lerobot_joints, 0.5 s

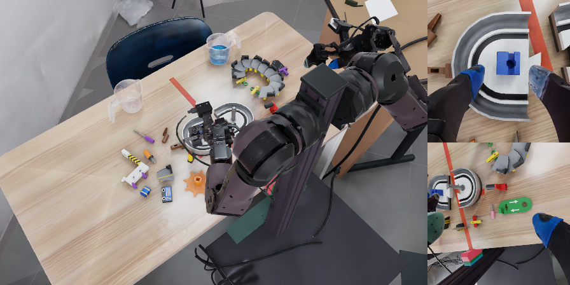R joints -32 34 54 132 75 -19 -77, 207 -256 253, 55 24 -80, -22 -88 -42, 93. L joints -14 -17 38 84 -20 16 39, 325 72 60, 62 -17 -77, -27 -96 0, 47. Camera -261 462 1105, 43 -31 -85, -59 -81 0
{"right_j1.pos": -31.7, "right_j2.pos": 34.0, "right_j3.pos": 53.6, "right_j4.pos": 131.6, "right_j5.pos": 75.1, "right_j6.pos": -19.4, "right_j7.pos": -77.0, "right_grip.pos": 100, "left_j1.pos": -13.9, "left_j2.pos": -17.4, "left_j3.pos": 38.0, "left_j4.pos": 84.3, "left_j5.pos": -20.4, "left_j6.pos": 15.8, "left_j7.pos": 39.0, "left_grip.pos": 51}

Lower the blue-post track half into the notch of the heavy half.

{"right_j1.pos": -31.7, "right_j2.pos": 34.0, "right_j3.pos": 53.6, "right_j4.pos": 131.6, "right_j5.pos": 75.1, "right_j6.pos": -19.4, "right_j7.pos": -77.0, "right_grip.pos": 100, "left_j1.pos": -15.8, "left_j2.pos": -15.4, "left_j3.pos": 38.2, "left_j4.pos": 78.9, "left_j5.pos": -20.7, "left_j6.pos": 14.3, "left_j7.pos": 36.5, "left_grip.pos": 3}
